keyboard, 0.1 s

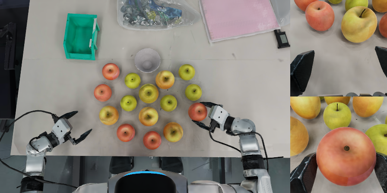R 190 790 92, -78 50 39, 45 1 89, 67. L -241 779 56, 67 50 55, 64 -1 -77, 81. Camera 852, -1 98 19, 100 1 0

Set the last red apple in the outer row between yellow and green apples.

R> a1 f1 x15
